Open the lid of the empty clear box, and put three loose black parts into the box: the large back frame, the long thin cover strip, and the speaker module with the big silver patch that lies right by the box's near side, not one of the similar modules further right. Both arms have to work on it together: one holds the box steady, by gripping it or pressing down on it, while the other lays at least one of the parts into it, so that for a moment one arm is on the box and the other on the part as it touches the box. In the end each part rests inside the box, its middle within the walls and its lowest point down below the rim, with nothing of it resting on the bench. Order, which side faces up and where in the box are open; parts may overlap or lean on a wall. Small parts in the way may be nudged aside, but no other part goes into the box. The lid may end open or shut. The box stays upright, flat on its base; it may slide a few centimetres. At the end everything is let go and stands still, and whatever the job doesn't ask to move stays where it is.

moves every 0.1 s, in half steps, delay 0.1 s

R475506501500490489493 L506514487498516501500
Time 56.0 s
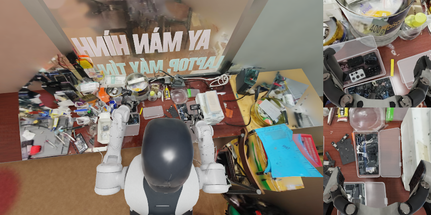C566 R562771366490558580599498514120e579765244 L443766392514558580598500482120e420757268

R449514500501480478493 L511530472499532503500
R434518499499474475489 L505540466498534505500
R432516502498474473493 L504542464495534504500
R434516501498476473489 L505540466495534504500
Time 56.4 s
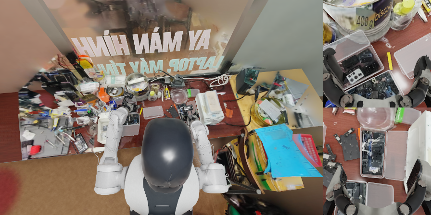C566 R553773366488560579595484527110e581765246 L447771386531559574592501461120e415756265

R434516501499476475492 L503540469495534504500
R434516501499474475488 L508540471497536503500
R436516500498474473492 L510540475497536503500
R436516500498476473489 L513542478495534504500
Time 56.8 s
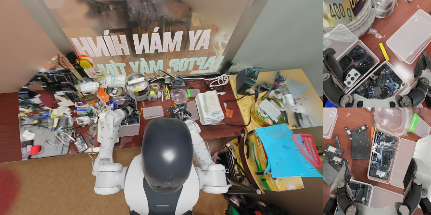C566 R540777366486563576584467543096e581765253 L449778380548562563578502438120e408754264

R436516500499476475492 L513538482497534503500
R434516501499474475489 L516536486497536503500
R434516501498476473492 L517538489495536504500
R434514501499476475489 L519536495497536503500e472464551
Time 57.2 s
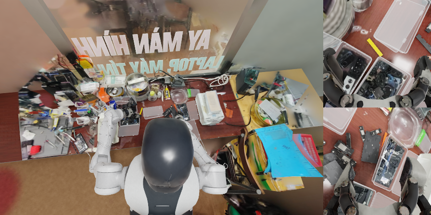C566 R527781366486567573567452557083e580764260 L453786376561564546559502419120e405750269

R432514502499474475492 L521536499497536503500e474460557
R437516502498476473489 L516540498496536506500
R436514500499476475492 L522538501495536504500
R434514501501476474489 L515538499496536506500e464394597
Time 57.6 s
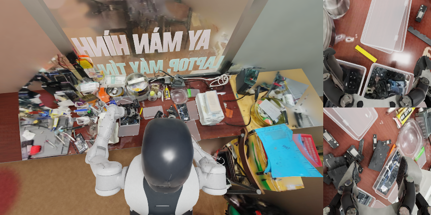C566 R514784366486571569545442568070e575763269 L459793375571565528536501407120e401742280

R437514502501476474492 L507544497497538510500
R434514501499476475489 L498530501499522509500
R437514502498476473492e448492528 L490514502499508509500e502460533
R441512501499478475489e448494521 Le496472517
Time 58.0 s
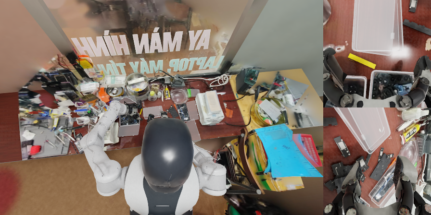C566 R501788366488573567520436574057e568762276 L462799375573567513517500402120e398727295

R449512500499482481492 L494502500
R460508502501486485495 L496500501
R477504502501492491500 L496500501
R481502501499492492493 Le498480511
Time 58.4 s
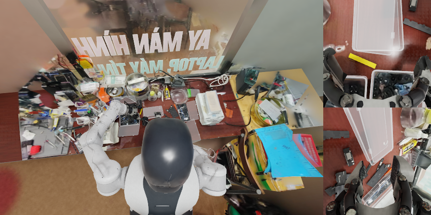C566 R491790366489575565502435576047e560760280 L461799375572568513517500401120e397723297

R482504503499492492493e477498500 Le497476514
R479502501501494491500e474500499 L494502500
R482506498500494494500
R484506497498494494500
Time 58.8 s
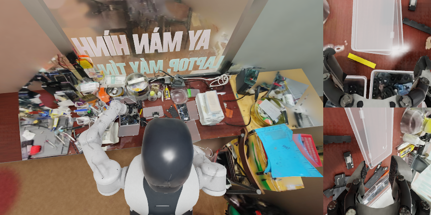C566 R488791366491576564494435576041e556759281 L461799375572568512517500401120e397721298

R485502501500496496500
R484500502500494496500 Le499476513
R485502501500494496500 Le499474515
R490500502 L496502500
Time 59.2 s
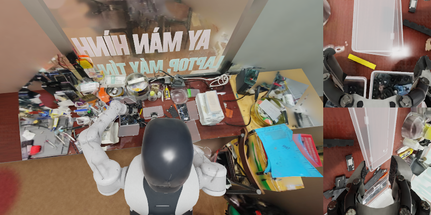C566 R486792366491576564490435576041e555759282 L461799375573568512517500401120e397719299

R496500500
hold
hold
hold
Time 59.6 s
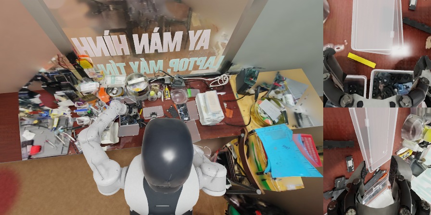C566 R485792366491576564489435576041e554758283 L461799375572568512517500401120e396718300

hold
hold
hold
hold
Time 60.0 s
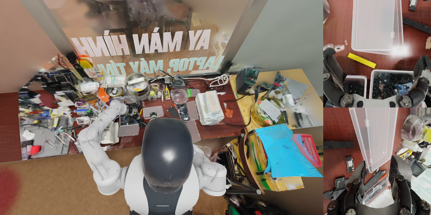C566 R485792366491576564489435575041e554758283 L461799375572568512517500401120e397718300

R491504503 L514510503
R479510508 L526522507
R474514510 L537528503
R476512509 L532528501
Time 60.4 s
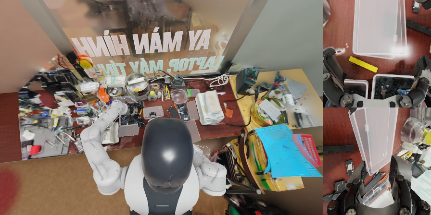C566 R482793367491576564489435575041e553758284 L464801376572568513517501401120e399719301

R485508506 L519518499
R484508504 L515514499e514494514
R485510506 L513512500e514490514
R485508506 L513510500
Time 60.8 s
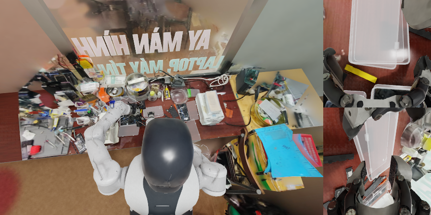C566 R479795368491576564489435575041e550757285 L467805376573568513518500402120e402720303

R491504503 L509506501
R490504502 L506502500499500498478
R488506502 L504502499500500500478
R486506503 L505502496500500500486
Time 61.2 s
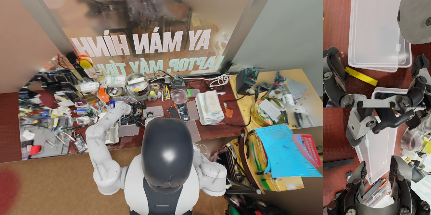C566 R477797369491576564489435575041e548756286 L469805377573567513518500402107e404719305

R487506505 L502504495500502500493e503488507
R491504503 L500504496498502501493e504486511
R496502501 L499508496500502504494
L500506496499500503504
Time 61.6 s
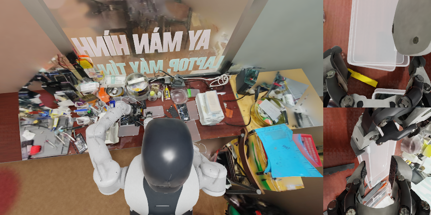C566 R475797370491576564489435575041e546755286 L469805377573567513517500401105e404718306

L500506496
L499506496
L499506496
L500506496
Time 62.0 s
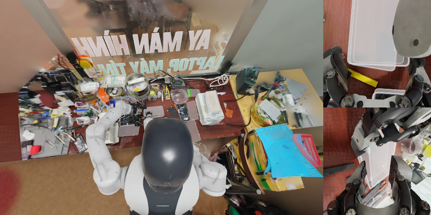C566 R475798370491576564489435575041e546755286 L469805377573567513517500402104e404718306

L499506496
L499506496
L500506496
L499506496
L499506496
L500506496
L500506496
R504500500 L499500498500500500514
R509500501499504498500 L501494502500500500512
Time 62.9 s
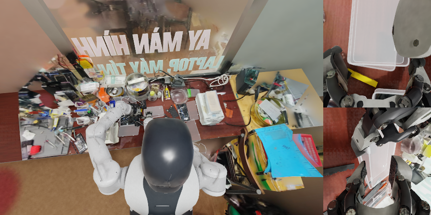C566 R475797370491576564489435575041e546755286 L469805377572568513517500402107e404718306

R510500503 L509494501498502501512
R509502501 L514494503500502500505
R509502501 L518494504500502500500
R511502502500504500500 L518496504
